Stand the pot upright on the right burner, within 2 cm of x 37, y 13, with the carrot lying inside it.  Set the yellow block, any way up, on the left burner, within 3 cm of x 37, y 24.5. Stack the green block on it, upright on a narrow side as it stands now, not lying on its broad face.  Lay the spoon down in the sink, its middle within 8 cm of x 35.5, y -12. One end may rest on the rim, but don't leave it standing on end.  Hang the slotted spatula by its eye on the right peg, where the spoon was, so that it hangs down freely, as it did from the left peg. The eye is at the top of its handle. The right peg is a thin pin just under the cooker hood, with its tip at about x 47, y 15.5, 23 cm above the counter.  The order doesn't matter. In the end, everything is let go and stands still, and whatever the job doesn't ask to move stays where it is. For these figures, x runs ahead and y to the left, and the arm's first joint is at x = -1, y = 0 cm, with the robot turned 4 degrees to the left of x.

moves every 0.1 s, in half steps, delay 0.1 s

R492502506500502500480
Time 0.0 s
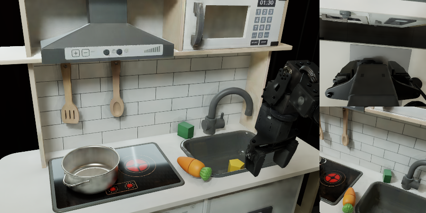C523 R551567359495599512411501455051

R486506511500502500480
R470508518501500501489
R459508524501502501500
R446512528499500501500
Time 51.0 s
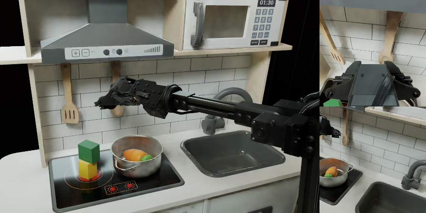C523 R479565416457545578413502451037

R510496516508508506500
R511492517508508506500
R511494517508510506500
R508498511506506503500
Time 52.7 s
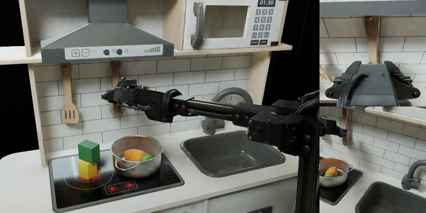C523 R483562422464530588407498463037

hold
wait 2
R494496511500498500500
R487490521501496501500
R486494528
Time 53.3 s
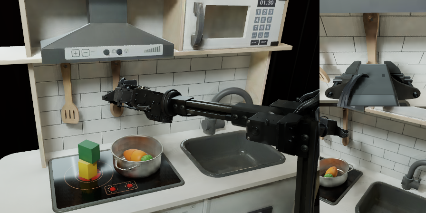C523 R483563423465531588407500463037

R484498530
R486502528
R487502524
R491500514500498503463
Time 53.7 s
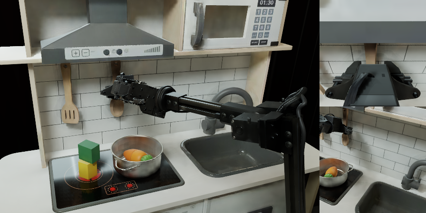C523 R481562429465530589407500463037

R494500503499498501463
R493496499500498503478
R497496500500500503484
R499496499500498503484
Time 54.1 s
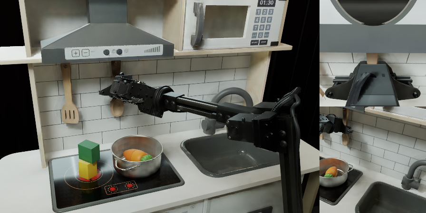C523 R480563430464531588407500462017

R497496500500498503484
R501492487
R503492477
R503488475
R504492479
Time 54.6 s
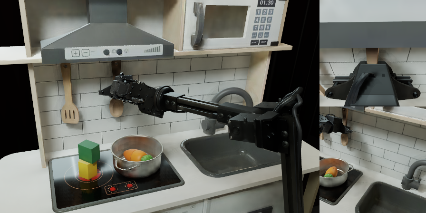C523 R480562428463531588407498462017

R504492482
R504492482
R504494482
R506492480
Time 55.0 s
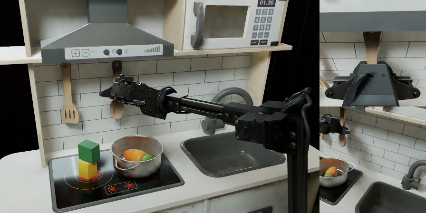C523 R481563426464531588407498463017

R506492480
R503490483
R499490490
R499494493
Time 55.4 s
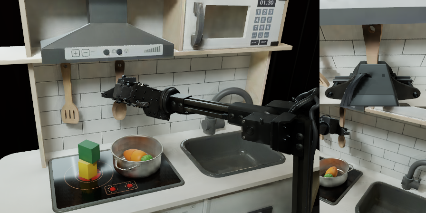C523 R482562424465531588407498463017

R500494494
R500494494
R500494494
R497496494
R499498496
hold
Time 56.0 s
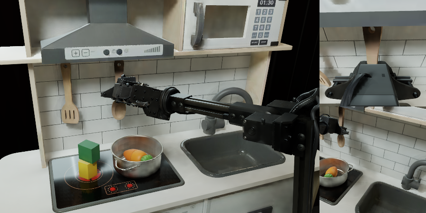C523 R482562424464531588407498463017

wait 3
R513502504497504500490
R524504510492506500490
R530506510487506501490
R534508509486506503490
